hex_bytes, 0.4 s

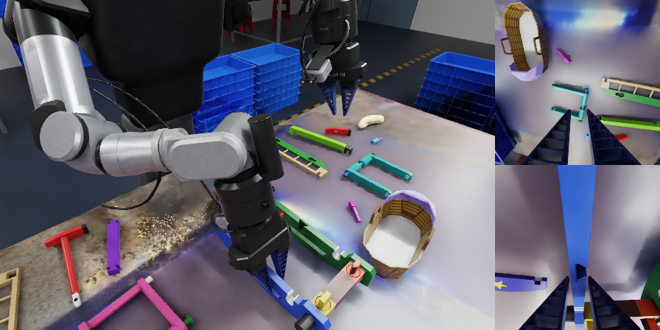R 50 510 314, 21 96 -19, 74 -3 67, 28. L 211 314 621, 17 97 -17, -74 24 62, 23. Camera 550, 0 60 80, 100 0 0

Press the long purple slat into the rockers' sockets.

7FD7F2697803808804B85800800800800800800C49
